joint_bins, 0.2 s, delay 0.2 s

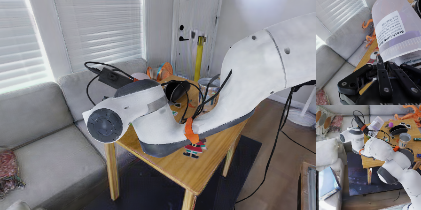R joints 40 41 -17 -79 -63 116 -43, 775 186 74, 59 -70 -41, -80 -44 -40, 6. Camera 339 593 429, 48 -70 -52, -83 -56 1

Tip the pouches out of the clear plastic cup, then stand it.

125 131 123 130 122 131 129 0
